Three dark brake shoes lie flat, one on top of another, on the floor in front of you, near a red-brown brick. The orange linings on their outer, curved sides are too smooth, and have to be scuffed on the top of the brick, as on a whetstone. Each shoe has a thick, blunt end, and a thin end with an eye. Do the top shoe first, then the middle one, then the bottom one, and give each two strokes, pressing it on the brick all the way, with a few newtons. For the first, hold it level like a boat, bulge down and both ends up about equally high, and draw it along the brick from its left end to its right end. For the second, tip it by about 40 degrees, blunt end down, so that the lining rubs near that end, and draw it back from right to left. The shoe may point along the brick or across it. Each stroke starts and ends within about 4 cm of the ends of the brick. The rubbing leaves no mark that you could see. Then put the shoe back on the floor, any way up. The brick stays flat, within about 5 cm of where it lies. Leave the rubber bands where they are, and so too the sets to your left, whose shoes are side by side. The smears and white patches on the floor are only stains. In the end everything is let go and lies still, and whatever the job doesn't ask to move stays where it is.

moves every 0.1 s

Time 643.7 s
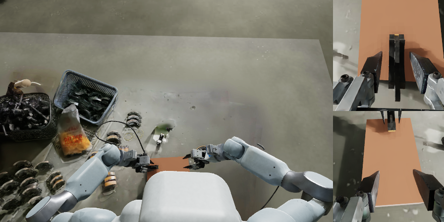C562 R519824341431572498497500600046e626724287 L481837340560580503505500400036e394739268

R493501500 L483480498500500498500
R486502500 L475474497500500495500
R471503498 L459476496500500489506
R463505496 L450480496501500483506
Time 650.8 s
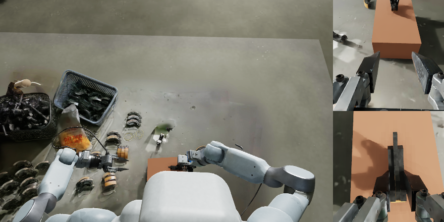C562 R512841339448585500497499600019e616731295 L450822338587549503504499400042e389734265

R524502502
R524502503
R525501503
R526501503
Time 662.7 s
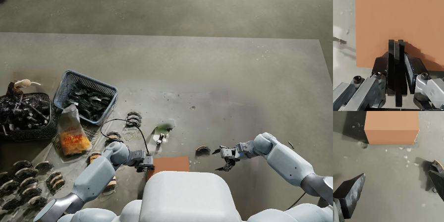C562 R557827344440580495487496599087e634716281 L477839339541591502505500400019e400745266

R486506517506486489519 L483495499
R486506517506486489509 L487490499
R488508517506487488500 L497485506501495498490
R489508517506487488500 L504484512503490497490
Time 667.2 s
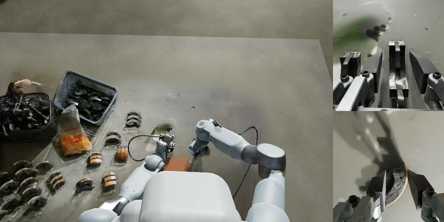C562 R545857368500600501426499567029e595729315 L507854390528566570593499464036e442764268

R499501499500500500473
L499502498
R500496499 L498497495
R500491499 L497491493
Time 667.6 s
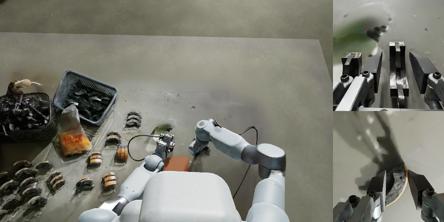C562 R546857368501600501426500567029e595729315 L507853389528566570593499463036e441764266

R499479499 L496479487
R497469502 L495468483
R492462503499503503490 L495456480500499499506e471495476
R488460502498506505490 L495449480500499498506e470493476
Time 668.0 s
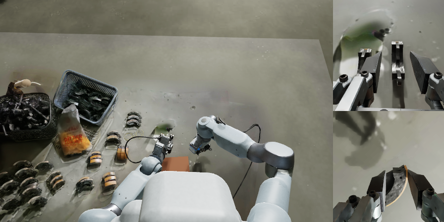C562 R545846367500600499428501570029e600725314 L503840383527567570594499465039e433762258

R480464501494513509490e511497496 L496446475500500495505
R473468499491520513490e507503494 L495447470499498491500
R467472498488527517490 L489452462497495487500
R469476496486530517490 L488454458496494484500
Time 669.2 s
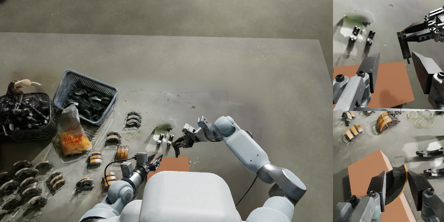C562 R504814363425566498530537588029e607741291 L491798347546558567586451484042e409742218

R468475492486528518490
R470477494488526516490 L501501498
R477481495491518512490e496515468
R484485496494511509490e501506482 Le493498504
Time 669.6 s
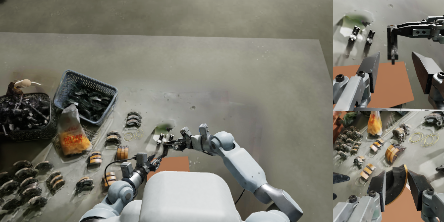C562 R494807362415551514546557568029e604750275 L491798346546558567585450484042e409742218

R495492500498505503490 Le493498504
R498496499
R499495502
R500495502
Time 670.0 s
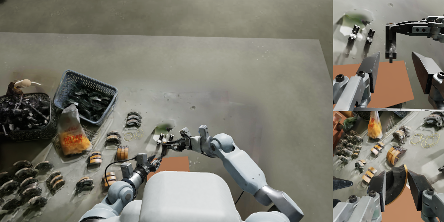C562 R493807362415550516547559566029e605751274 L491798346546559567585451484042e408741219

R500495502
R500495502
R500496502
R500496502
R500497502
R500497502
R500497502
R500497501
R500497501
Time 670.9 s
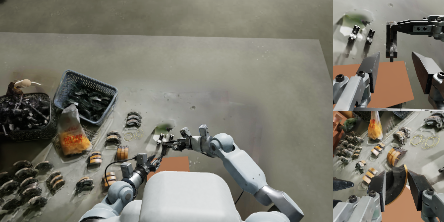C562 R493806362415550516547559566029e605750274 L491798346546559567585451484042e408742219

R500498501
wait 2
L501502503
L502505506499500500500
L504512512497501500500
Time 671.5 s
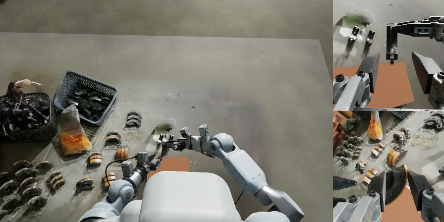C562 R493806362415550516547559566029e605750274 L492799348547559566585450484042e408743221

L507516516497501500500
L507516518
L509516515498500500500e502511523
L509515513e499509522
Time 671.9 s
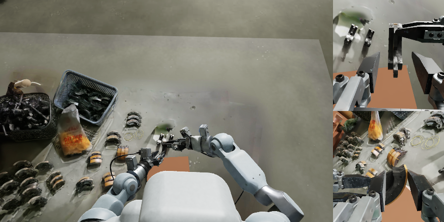C562 R493806362415550516547559566029e605750274 L495805354547561564585450485042e411748229

L508513513
L506511509
L505508506
L503504503
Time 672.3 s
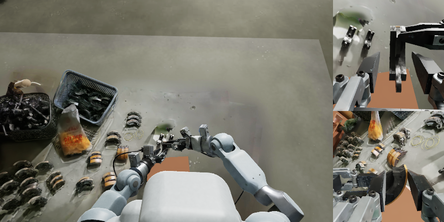C562 R493806362415550516547559566029e605750274 L497808358547561564585450485042e412750233

L502502502e495499506
L501502501500500500460e494498505
L500502500500501501460
L500502499500501500469
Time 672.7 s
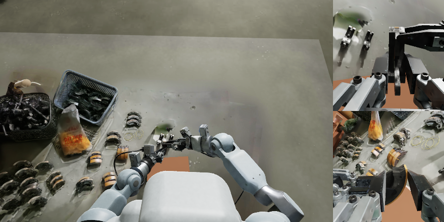C562 R493806362415550516547559566029e605750274 L498808358547561564585450485019e411750235

L500501499500500500482
L500502499500500500482
L500502499500500500482
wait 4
R500500500500500500519
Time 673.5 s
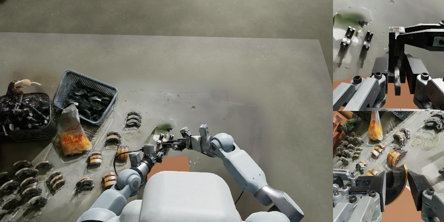C562 R493806362415550516547559566029e605750274 L498808358547561564585450484019e410750235

R500500500500500500519
R500500500500500500516
R500501500500500500505 L501497501
L501497501
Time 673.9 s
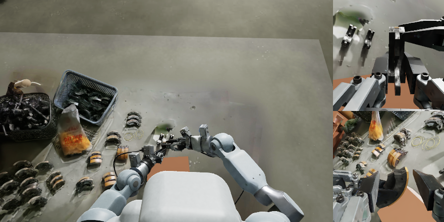C562 R493805362414549516546559566046e605750274 L497809358547561564585450485019e410750235

L501497501
L501498501
R504499499 L501498501
R508497499
R516495496502499499500
R521494493503497499500e527481503
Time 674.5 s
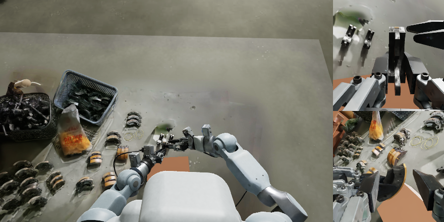C562 R497804361414549516546558567046e609748273 L497809358547561564585450485019e409749235

R525501488508491496500e531474509 L499501498501506502490
R527510484512486492500 L497504495503511504490e475488515
R524519479516481490500 L490511492505520508490e460478525
R522525477519477489500 L488517488506527511490
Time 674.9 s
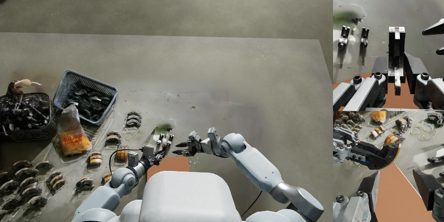C562 R507808354418556508534538586046e618739276 L497811354556561556583457464019e400744242

R522529476520476488500 L483520487506531513490
R524531477520476488500 L483520486506533514490
R521527478518478489500 L482520487507533514490
R518523481516481491500 L482520488507533513490
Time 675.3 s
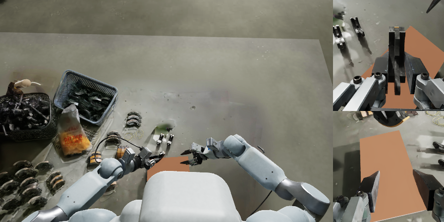C562 R516820345427568500508508599046e622734279 L491819347566567533561477424019e389734257

R512516486511487494500 L482520487507533513490
R507511489507492496500 L481520489508533513490
R503504495503496498500 L483520489507531512490
R501501498 L484521490506529511490
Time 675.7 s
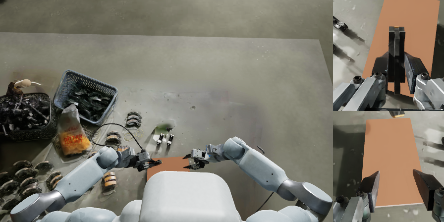C562 R518824341430572498498500600046e624733279 L484827341564576510522494403019e387730270

L488523493504521509490
L492524497503514506490
L497521498501507502490
L497519500
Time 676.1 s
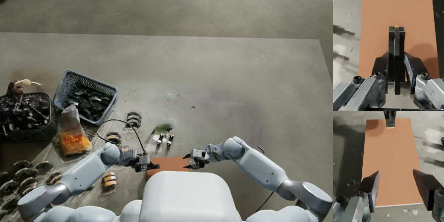C562 R519824341430572498497500600046e624733279 L482835339560580502504499400019e389732275

L497513500
L498508500
L498503501500500501518
L499501501500500501518
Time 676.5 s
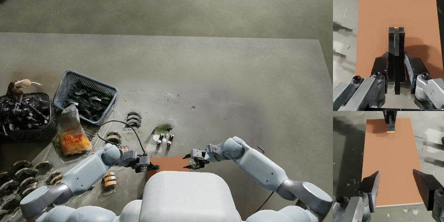C562 R519824341431572498497500600046e624732279 L481838339559580501504499400025e390733276

L499500501500500500516
L499501500500500500505
hold
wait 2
L496496500
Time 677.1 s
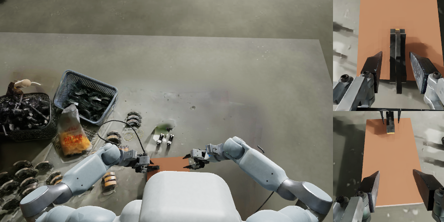C562 R519824341431572498497500600046e624733279 L481838339559580502504499400036e390732276

L494490499
R493501499 L484480499500500497500
R486502499 L476473499501500495500e484483485
R473503498 L459476498501499489506e482481481
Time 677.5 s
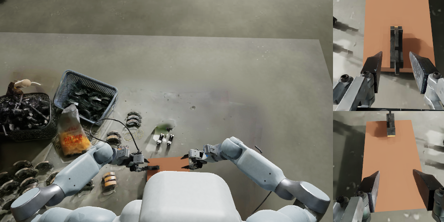C562 R515824341431572498497500600046e621734280 L475829339565576502503499400036e386728273

R464504498 L452478497501499482506
R454505496 L438491497501498481505
R451507496 L438495498501498481500
R454506496 L452501498500498487500
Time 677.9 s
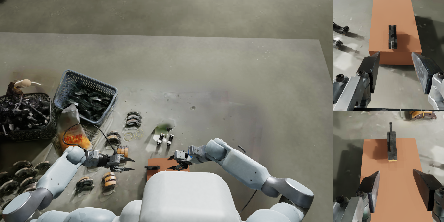C562 R497827340431572498497500600046e613741284 L456822338584554502503499400042e383725269

R461505497 L467504501500498492500
R474504499e481513502 L485501501500499496500
R483503500e486510499 L492502502
R493502500 L498500502e502504498
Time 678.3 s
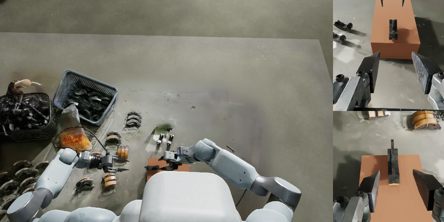C562 R487828340431572498497500600046e605745286 L450823338587549503504499400042e385728270

R498501501 L498499501e503504498
L499500501
hold
hold
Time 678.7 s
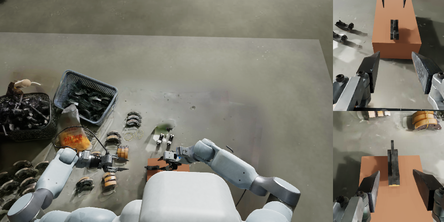C562 R486828340431572498497500600046e605745286 L450822339587549503504499400042e385729269

hold
hold
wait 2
R498505499
R496509498
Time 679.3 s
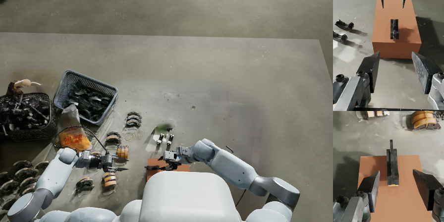C562 R486829340431572498497500600046e604746286 L450822339587550503504499400042e385729269

R492517496
R489524495
R487525494
R487522495
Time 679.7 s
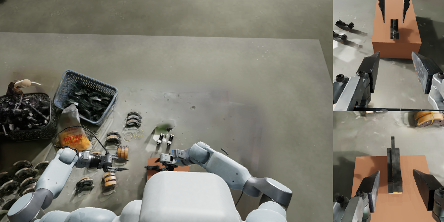C562 R481837340430572499497499600046e599749287 L450822339587550503504499400042e385729269

R489515497
R492510497
R496506499
R498503498
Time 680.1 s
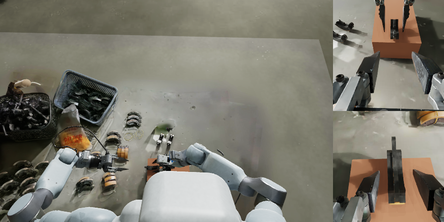C562 R478840339431572498498500600046e595750287 L450822339587550503504499400042e385729269

R500502498500500500460
R500501498500500500460
R500501498500500500465
R500500499500500500483
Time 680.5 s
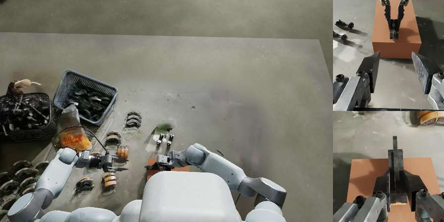C562 R478840339431572499498500600019e595750287 L450822339587550503504499400042e385729269

R500500499500500500482
R500500499500500500482
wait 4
R500499499
R500496499
R498493499500500497490
R495490500501500495490
R488489500502499488490
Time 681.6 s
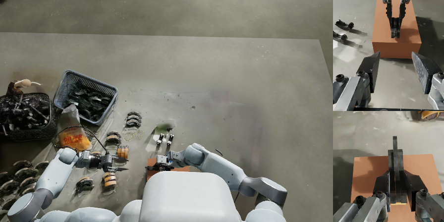C562 R479840338437578499499501600019e595750288 L450822339587550503504499400042e385729269

R483490501502498482490
R482491501502497488490
R489496502501498496490
R502505502
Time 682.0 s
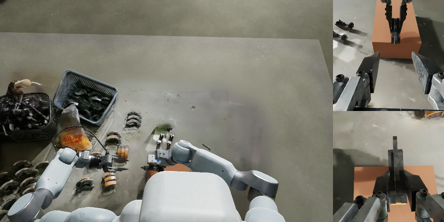C562 R475839338449586499497500600019e589749294 L450822339587550503504499400042e385729269

R506506502
R508505502
R512505502
R515504501
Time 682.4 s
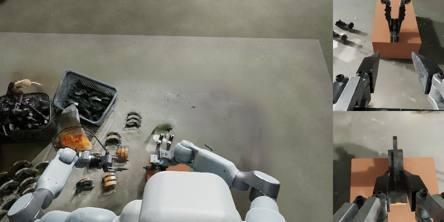C562 R478840339448586499497500600019e591749294 L450822339587550503504499400042e385729269

R519502502
R523502502
R524502502
R524502502
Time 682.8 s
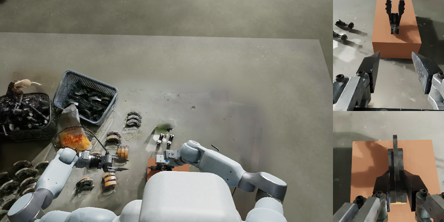C562 R485841339448585499497500600019e597747292 L450822339587550503504499400042e385729269

R524502502
R524502502
R524502502
R524502502
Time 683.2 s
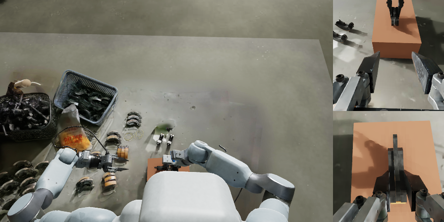C562 R494841339448585499497500600019e602745290 L450822339587550503504499400042e385729269

R524502502
R524502502
R525502502
R525502503
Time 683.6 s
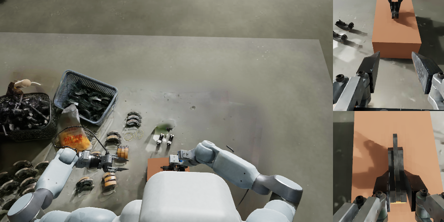C562 R502841339448585498497500600019e608743288 L450822339587550503504499400042e385729269

R525502503
R524501502
R525502502
R524502502
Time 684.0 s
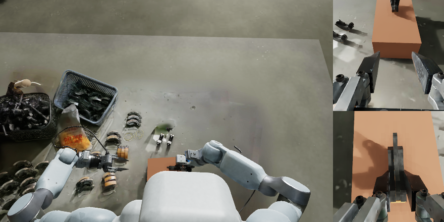C562 R510841339448585499497500600019e612740286 L450822339587550503504499400042e385729269

R524502502
R525501502
R525501502
R524501503
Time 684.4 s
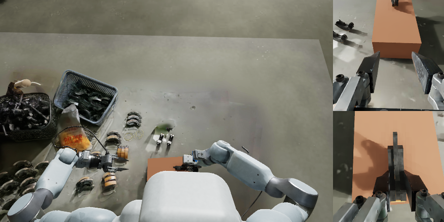C562 R518841339448585498497500600019e617737284 L450822339587550503504499400042e385729269

R523501503
R522500503
R521498503
R514494502
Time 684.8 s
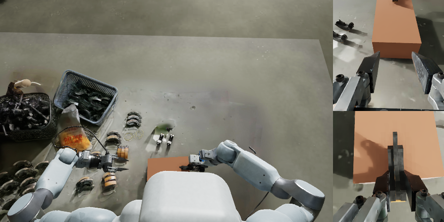C562 R527841339449586498497500600019e620735282 L450822339587550503504499400042e385729269

R507491502500500501490
R492491501500500506490
R483493502500500509490e496508493
R487500501500500507490
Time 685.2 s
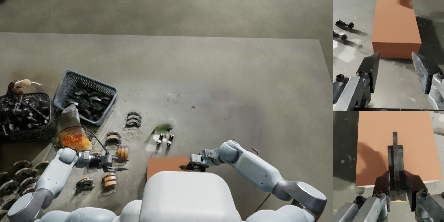C562 R524838339443582498497500600019e621735280 L450822339587550503504499400042e385729269

R492504502500501504490
R497505502
R497504503
R498501503
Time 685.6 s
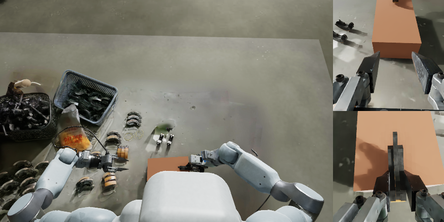C562 R523841339441581498497500600019e619737279 L450822339587550503504499400042e385729269

R499499502
R499498502
R499499502
R499499502
R499498502
R499498502
R499498502
R499499502
R499499502
R499498502
R499498502
R499499502
R499499502500500501518
R499499502500500501518
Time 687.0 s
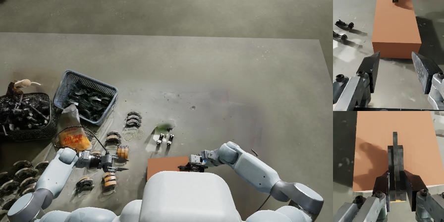C562 R523841339441581499497500600025e619737279 L450822339587550503504499400042e385729269

R499499502500500500516
R499499501500500500506
R499499501
hold
R499499502
R499499502
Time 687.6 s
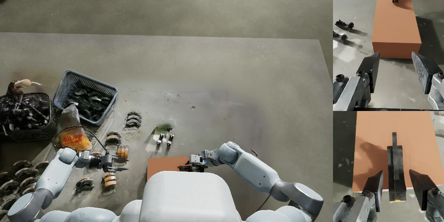C562 R523841339441581498497500600036e619737279 L450822339587550503504499400042e385729269

R502495501 L509500500
R504490502 L517501500
R511482503 L537501500
R516475503 L552502500
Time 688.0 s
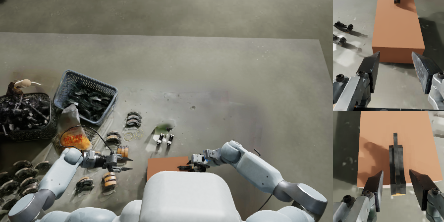C562 R526837339441581498497501600036e622734278 L458824339586551504505499400042e386730269

R528474505501500503506 L567500499
R535474505501500504506 L571500499
R548481506500500504500 L573500499e521524499
R551485503500500506500 L572500499e524526501
